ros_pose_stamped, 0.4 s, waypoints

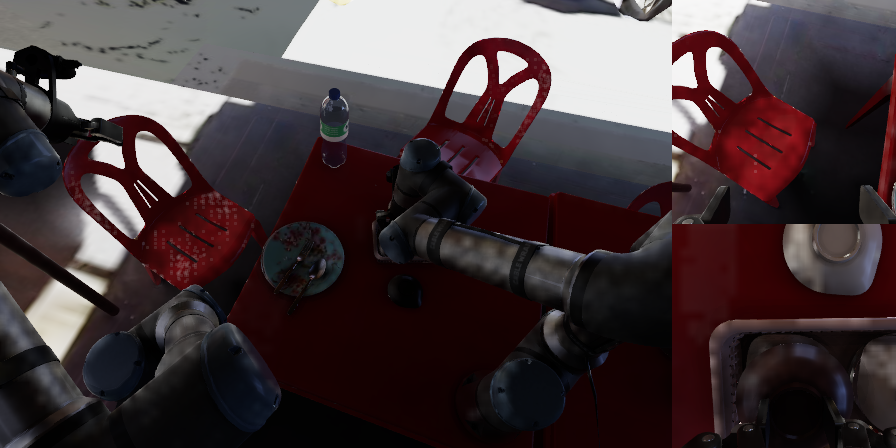R 403 -177 84, -1 0 -100, 8 -100 0, 40. L 368 450 423, 48 1 -88, 2 -100 0, 87. Camera -124 -36 974, 52 3 -85, 6 -100 1
right_pose: {position: {x: 0.4027, y: -0.1771, z: 0.0836}, orientation: {x: 0.999, y: 0.040, z: -0.003, w: 0.001}}
right_gripper: {position: 0.0399}
left_pose: {position: {x: 0.3678, y: 0.4498, z: 0.4227}, orientation: {x: -0.969, y: -0.011, z: -0.245, w: 0.001}}
left_gripper: {position: 0.0872}

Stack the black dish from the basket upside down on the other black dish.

right_pose: {position: {x: 0.2702, y: -0.2035, z: 0.0894}, orientation: {x: 0.999, y: 0.040, z: -0.002, w: -0.002}}
right_gripper: {position: 0.0280}
left_gripper: {position: 0.0873}
